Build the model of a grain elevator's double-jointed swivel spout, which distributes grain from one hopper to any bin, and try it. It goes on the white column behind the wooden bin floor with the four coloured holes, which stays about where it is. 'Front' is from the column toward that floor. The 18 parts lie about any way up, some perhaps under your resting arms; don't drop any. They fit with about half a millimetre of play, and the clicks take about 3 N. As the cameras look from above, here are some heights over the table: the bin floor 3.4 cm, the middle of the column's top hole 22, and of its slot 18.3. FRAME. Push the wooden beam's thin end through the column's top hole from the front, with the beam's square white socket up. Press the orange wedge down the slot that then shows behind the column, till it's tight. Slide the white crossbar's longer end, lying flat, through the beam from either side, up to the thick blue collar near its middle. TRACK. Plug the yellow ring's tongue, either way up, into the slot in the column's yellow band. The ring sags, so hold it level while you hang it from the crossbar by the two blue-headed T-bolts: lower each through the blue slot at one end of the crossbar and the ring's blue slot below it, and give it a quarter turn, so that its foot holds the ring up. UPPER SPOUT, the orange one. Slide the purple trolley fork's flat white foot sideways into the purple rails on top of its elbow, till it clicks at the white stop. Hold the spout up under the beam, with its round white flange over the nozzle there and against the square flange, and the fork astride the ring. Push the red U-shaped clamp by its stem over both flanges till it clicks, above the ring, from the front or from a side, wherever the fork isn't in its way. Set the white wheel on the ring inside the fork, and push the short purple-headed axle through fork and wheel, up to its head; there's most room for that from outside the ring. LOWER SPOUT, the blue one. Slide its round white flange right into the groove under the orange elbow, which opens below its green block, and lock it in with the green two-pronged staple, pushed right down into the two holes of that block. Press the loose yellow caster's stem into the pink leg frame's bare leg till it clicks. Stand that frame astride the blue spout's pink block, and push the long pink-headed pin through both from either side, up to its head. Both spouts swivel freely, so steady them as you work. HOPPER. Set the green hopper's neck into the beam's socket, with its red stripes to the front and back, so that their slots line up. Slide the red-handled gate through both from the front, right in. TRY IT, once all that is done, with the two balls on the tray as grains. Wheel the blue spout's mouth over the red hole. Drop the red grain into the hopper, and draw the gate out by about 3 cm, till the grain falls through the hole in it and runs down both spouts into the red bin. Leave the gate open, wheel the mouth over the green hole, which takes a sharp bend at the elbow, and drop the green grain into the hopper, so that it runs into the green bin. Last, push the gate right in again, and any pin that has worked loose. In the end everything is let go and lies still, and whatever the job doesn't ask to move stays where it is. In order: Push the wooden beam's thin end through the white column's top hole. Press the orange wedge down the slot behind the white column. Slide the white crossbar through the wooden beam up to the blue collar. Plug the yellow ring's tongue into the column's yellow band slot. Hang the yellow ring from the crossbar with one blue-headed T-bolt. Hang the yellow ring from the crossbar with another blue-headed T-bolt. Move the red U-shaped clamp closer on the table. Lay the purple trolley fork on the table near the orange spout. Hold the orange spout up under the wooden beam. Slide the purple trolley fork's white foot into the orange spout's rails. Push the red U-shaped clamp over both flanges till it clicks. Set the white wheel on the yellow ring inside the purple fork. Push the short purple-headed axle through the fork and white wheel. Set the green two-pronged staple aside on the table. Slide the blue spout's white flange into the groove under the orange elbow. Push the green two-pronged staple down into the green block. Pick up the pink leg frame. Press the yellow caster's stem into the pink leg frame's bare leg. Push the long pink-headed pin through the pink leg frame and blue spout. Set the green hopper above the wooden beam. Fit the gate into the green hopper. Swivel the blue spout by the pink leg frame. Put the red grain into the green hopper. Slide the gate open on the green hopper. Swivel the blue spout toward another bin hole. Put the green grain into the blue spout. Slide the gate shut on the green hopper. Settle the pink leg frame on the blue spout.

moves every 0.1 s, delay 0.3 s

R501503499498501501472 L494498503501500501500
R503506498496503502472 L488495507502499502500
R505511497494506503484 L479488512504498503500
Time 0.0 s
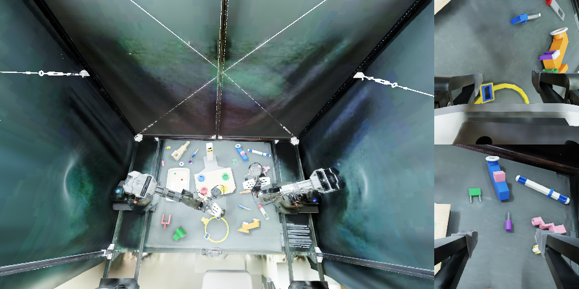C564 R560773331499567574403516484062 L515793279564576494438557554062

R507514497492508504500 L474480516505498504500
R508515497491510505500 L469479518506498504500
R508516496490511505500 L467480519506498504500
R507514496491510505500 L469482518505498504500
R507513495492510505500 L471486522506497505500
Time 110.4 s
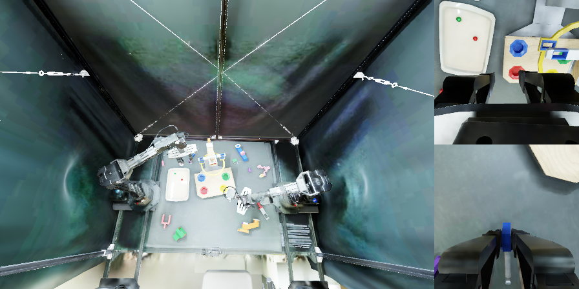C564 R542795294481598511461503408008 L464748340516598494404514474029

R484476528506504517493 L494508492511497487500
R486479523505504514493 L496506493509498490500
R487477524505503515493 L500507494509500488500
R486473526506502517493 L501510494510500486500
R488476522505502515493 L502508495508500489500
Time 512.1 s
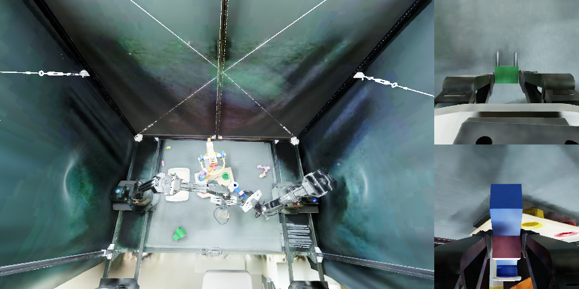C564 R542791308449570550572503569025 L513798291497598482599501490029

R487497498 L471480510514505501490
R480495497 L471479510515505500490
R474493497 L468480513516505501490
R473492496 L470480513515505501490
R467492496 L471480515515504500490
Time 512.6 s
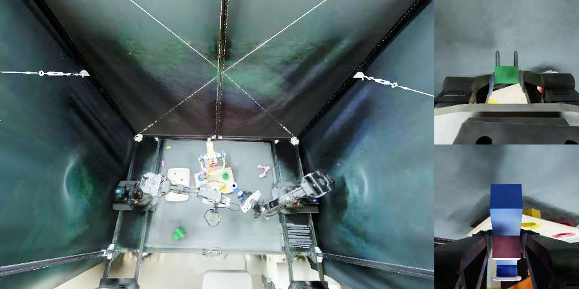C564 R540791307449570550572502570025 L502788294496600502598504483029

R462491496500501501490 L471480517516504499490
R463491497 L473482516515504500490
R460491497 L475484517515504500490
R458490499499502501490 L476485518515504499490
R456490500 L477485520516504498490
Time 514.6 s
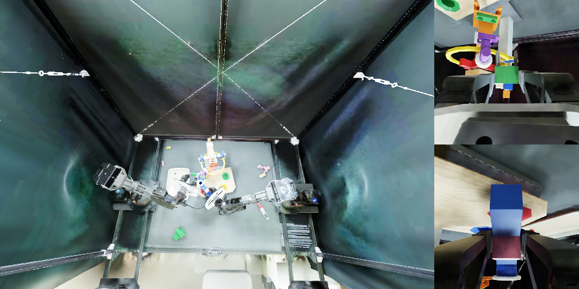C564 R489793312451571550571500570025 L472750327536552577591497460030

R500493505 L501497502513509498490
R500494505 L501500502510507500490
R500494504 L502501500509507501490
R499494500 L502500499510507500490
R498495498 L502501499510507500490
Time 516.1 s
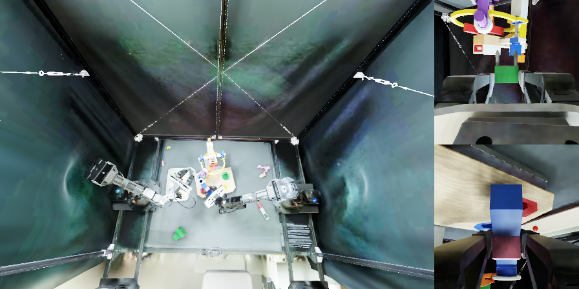C564 R490792314451571550572502569026 L471742330557526578581497441030

L502506499502501503490
L501503500
L500503499
hold
hold
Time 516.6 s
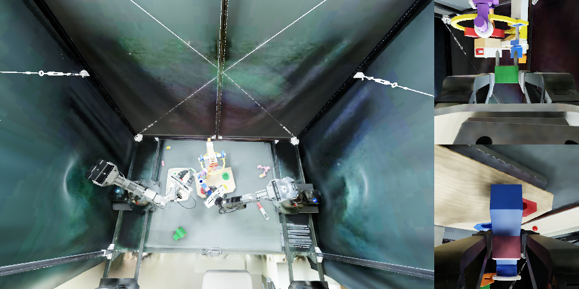C564 R490792314451571550572502569026 L472744329558525578580501440030

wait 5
R499499499
R498500498499499499490
R498499497
R499499499
R499500499
hold
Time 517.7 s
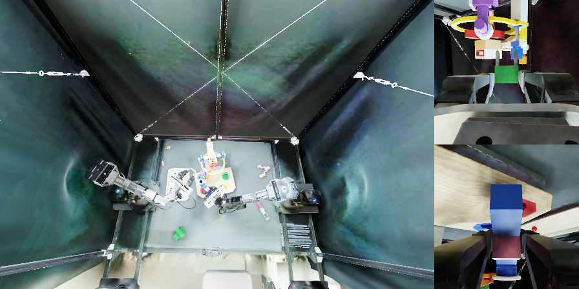C564 R490792313451572550572502569026 L472744329558525578580502440030

hold
hold
hold
hold
hold
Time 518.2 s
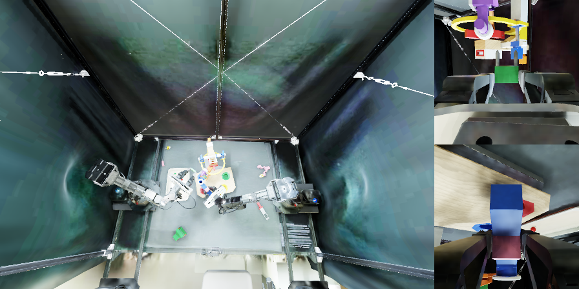C564 R489791313451572549572502570026 L472744329558525578580502440030

R500502500
hold
R500502501
R500504501
R500503501
R500504501
R502504503
R503504504
R505505506
R506505506
R507505508
R508504509
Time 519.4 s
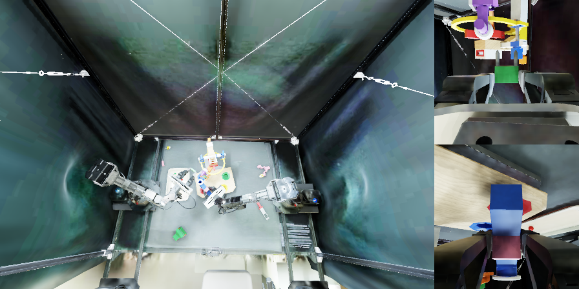C564 R489791313449572548571502570026 L472744329558525578580502440030

R508504509
R508504509
R508504508
R508504508
R507504507
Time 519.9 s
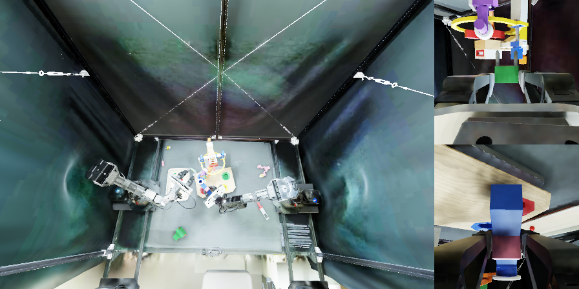C564 R489791314449571548571503571026 L472744329558525578580502440030

R507504507
R507505507
R506504507
R506504506
R506505505
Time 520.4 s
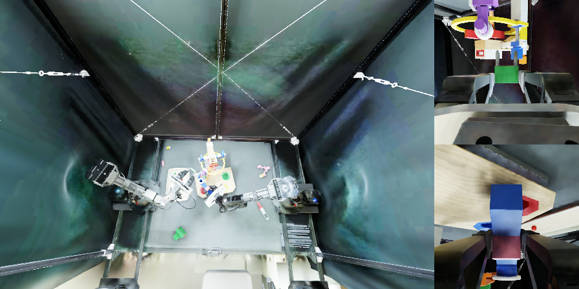C564 R490791315449571548571503571026 L472744329558525578580502440030

R506504505
R506505504
R504503504
R503501503
R502501502
hold
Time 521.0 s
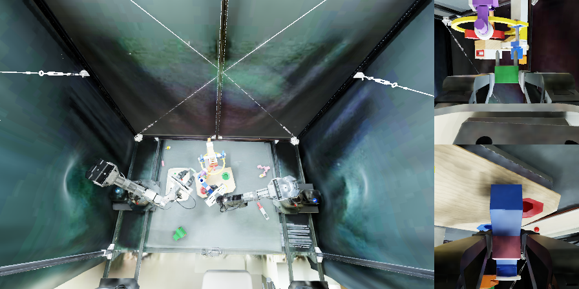C564 R491792316450572548571502570026 L472744329558525578580502440030

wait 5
R500499500
hold
R499497499
R500497500
R500497499
R499496500
R500497500
R499496500
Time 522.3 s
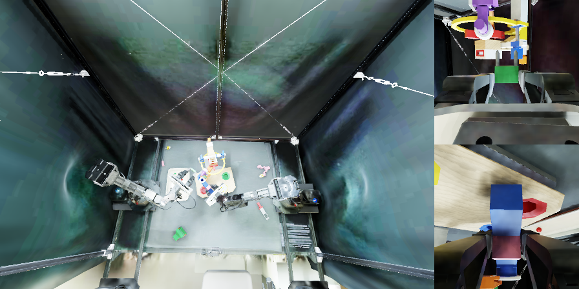C564 R492792316450572549572503570026 L472744329558525578580502440030

R499497499
R499497499
R499496500
R498496500
R498496500
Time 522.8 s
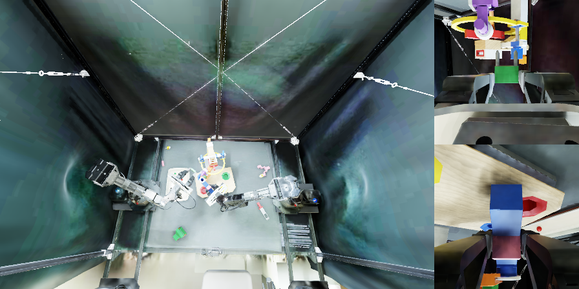C564 R492791316451572549572502570026 L472744329558525578580502440030

R498495500
R499496500
R498495499
R498495499
R497495500
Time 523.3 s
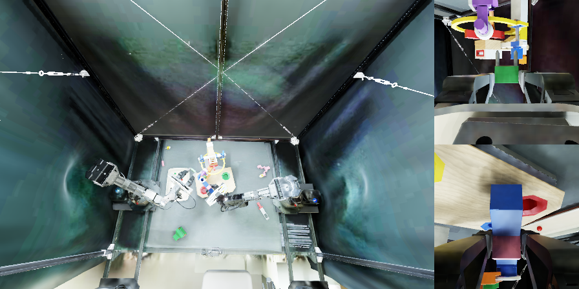C564 R492791316451572549572502570026 L472744329558525578580502440030

R497495499
R497495500
R497495499
R497495499
R497496499
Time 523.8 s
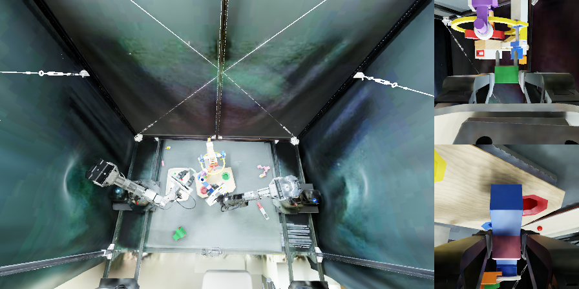C564 R492791316451572549572502570026 L472744329558525578580502440030

R497497500
R498497499
R498497500
R499498500
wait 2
R499498500
R500499501
R501499502
R502500503
R503500504
R504500505
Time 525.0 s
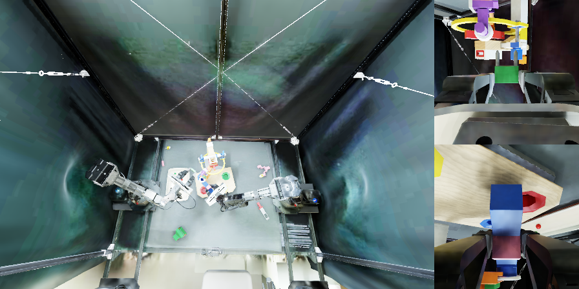C564 R492790316450572548571502570026 L472744329558525578580502440030

R505501505
R506501507
R507501509
R508502511
R508503512
R508502513
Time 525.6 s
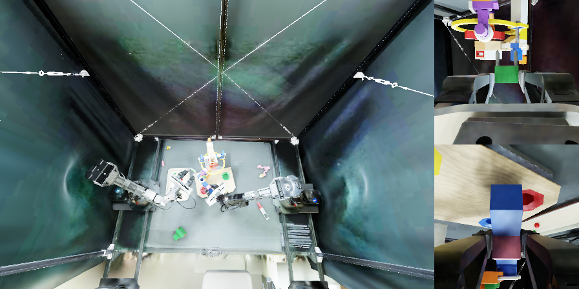C564 R492789316449572548571503571026 L472744329558525578580502440030

R509502515
R508501513
R507502512
R507502512
R506502512
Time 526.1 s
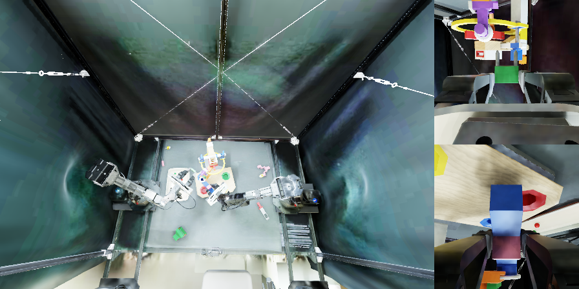C564 R492789316449572547570503571026 L472744329558525578580502440030

R507502512
R506502512
R500500500500500500490
R500500500
hold
hold
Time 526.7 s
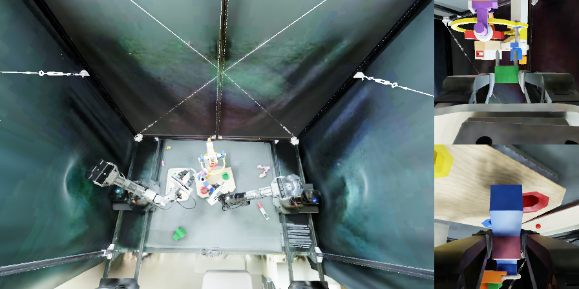C564 R493789317449572547570503572026 L472744329558525578580502440030

hold
R499500500500502499490
R496501499500503499490
R496500499500503499490
R500500500500500500490
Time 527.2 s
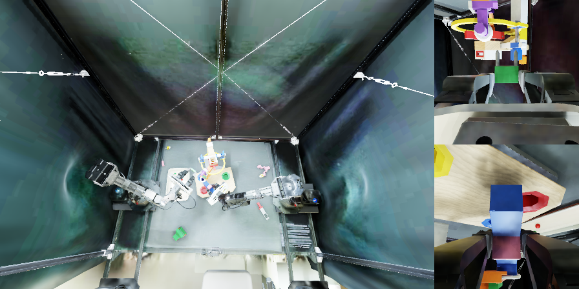C564 R493789317449572547569503572026 L472744329558525578580502440030

R500500500
hold
hold
hold
R497499499500501500490
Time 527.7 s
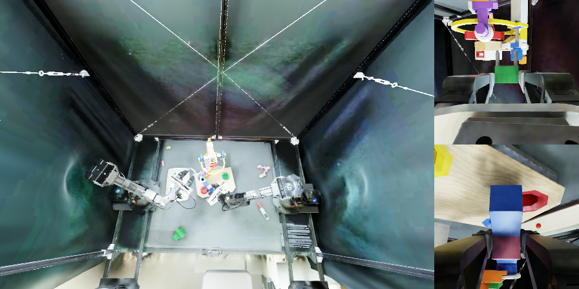C564 R493789316450572547570503571025 L472744329558525578580502440030

R495499499500502500490
R496499499
R496499499
R500500500500500500490
hold
hold
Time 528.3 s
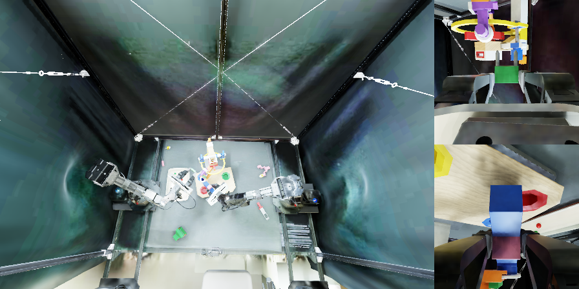C564 R493788316450573547571503570025 L472744329558525578580502440030

hold
R497500499
R495500500
R495500500
R496499500
R496498501
R496498500
R495496500
R496497500
R495496500
R496496500
R496495500
R495494500
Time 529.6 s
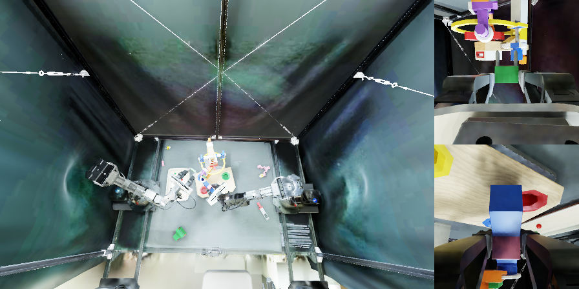C564 R493788316451573547571502570025 L472744329558525578580502440030

R496494500
R495493500
R496492500
R496492500
R496492500
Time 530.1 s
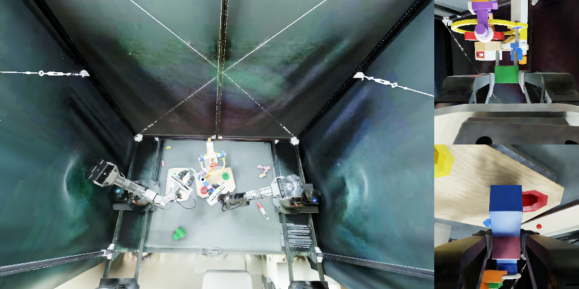C564 R493788316451573547571502571025 L472744329558525578580502440030

R495490499
R495491500
R495491500
R495491500
R500500500500500500490
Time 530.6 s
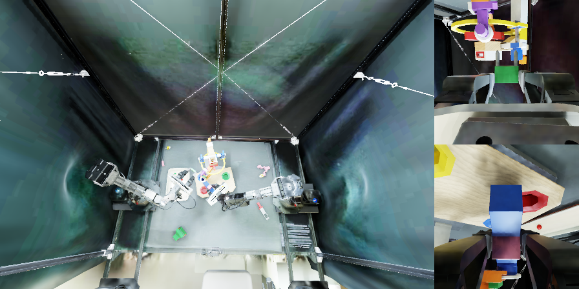C564 R493788316451574547571501571025 L472744329558525578580502440030

R500500500
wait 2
R498500501501500501490
R495500502501501502490
R495500501
R500500500500500500490
R500500500
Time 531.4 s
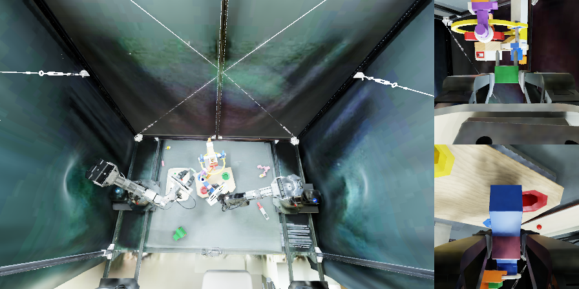C564 R493788316452574547571502570025 L472744329558525578580502440030

hold
hold
R497501501501500501490
R495500501
R495500501
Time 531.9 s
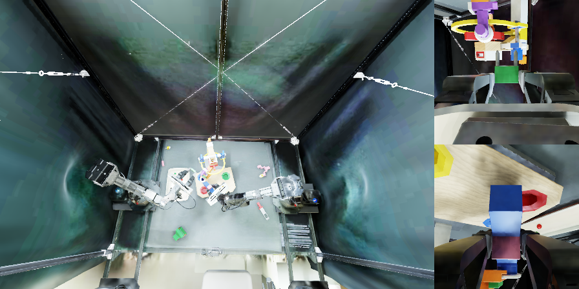C564 R493788316451574547571502570025 L472744329558525578580502440030

R500500500500500500490
R500500500
hold
R499499500
R496499500501500501490
R494499500502500502490
R494499501
R500500500500500500490
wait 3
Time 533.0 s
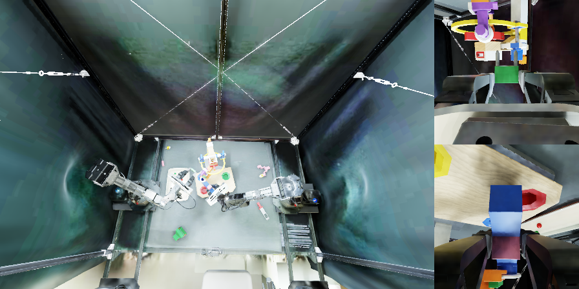C564 R493788316451573548572503569025 L472744329558525578580502440030

R498501501
R495500501502499501490
R495500501
R500500500500500500490
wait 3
R497500501
R495499501502499501490
R496500502
R500500500500500500490
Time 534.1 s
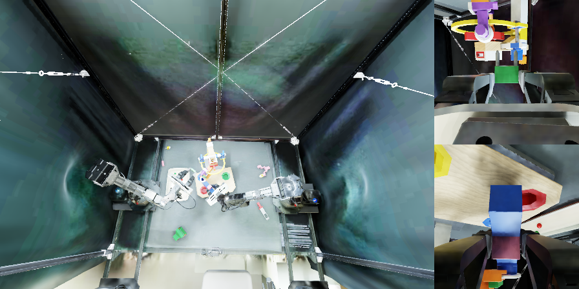C564 R493788316451573548572503569025 L472744329558525578580502440030

R500500500
hold
hold
R497500501501499501490
R495500501
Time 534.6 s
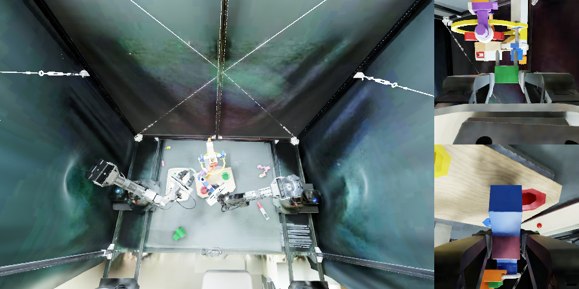C564 R493788316451573548572503569025 L472744329558525578580502440030

R495499501
R496499501
R500500500500500500490
R500500500
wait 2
R497501499
R495501498501499500490
R493502497502498500490
R493502497502498500490
R493502495
R492501492502497500490
R492501492502497500490
R492502490502497500490
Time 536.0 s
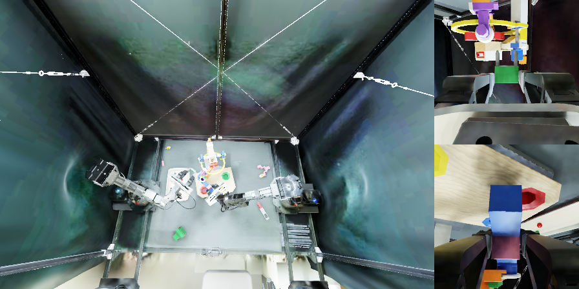C564 R492788316452573548573503568025 L472744329558525578580502440030

R490502488501497501490
R491501487501497501490
R491501485501496500490
R490501484501495500490
R491501484501495500490
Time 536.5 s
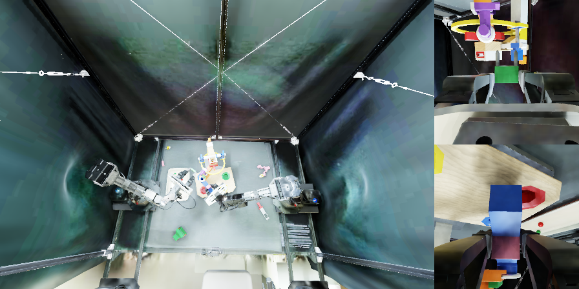C564 R492788316453573549574503567025 L472744329558525578580502440030

R492501484502495500490
R500500500500500500490
hold
R499501498
R499500497
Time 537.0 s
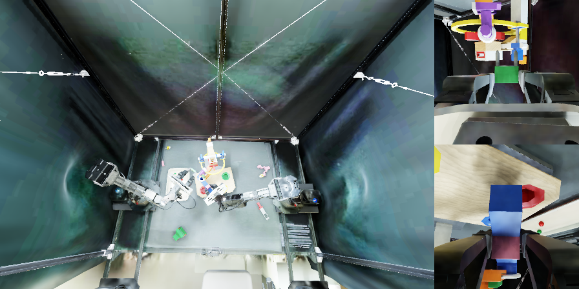C564 R491788316454573550575503566025 L472744329558525578580502440030

R499502498
R499502498
R499503498
R499504498
R500505497
R500506497
R500507497
R501507497
R501507497
R501508497
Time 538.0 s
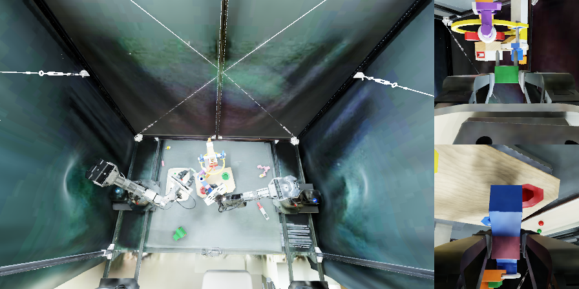C564 R491788316453573550576504565025 L472744329558525578580502440030

R501509497
R501508497
R502508497502498498490
R502509497501498498490
R502508496
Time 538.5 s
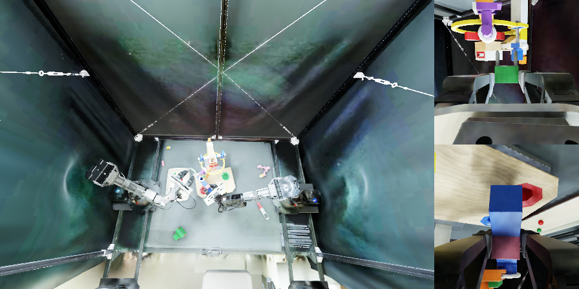C564 R490788316453573550576505565025 L472744329558525578580502440030

R503508497
R504508497
R504507497
R503507496
R502505496
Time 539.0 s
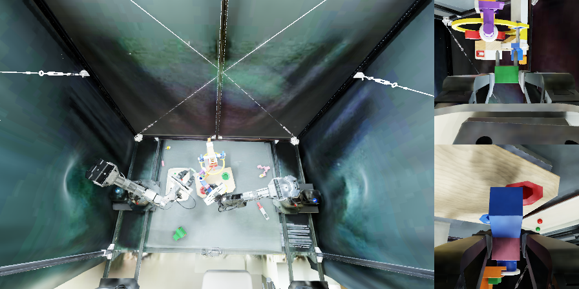C564 R490788317452572550575504566025 L472744329558525578580502440030

R501503497
R501504497
R500502497
R500502498
R501502499
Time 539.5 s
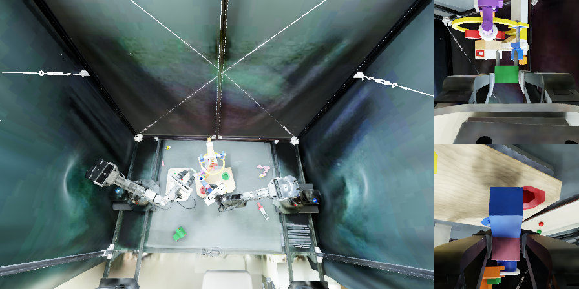C564 R491789317453572550575503566025 L472744329558525578580502440030

hold
R499501499502500501490
R497501499503499503490
R497501500504499504490
R497500500504499504490
R498500501504500504490
R498499502504500504490
R498499501503500503490
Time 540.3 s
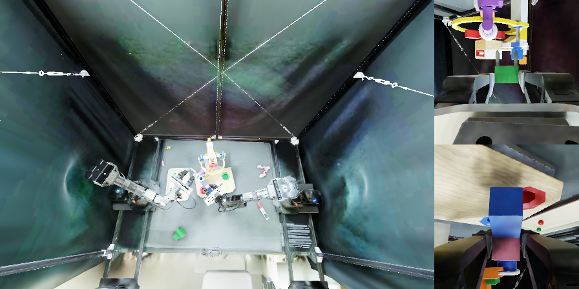C564 R490790317450569553575503567025 L472744329558525578580502440030

R498498501503499502490
R498498500
R498497500
R499497501
R499497501
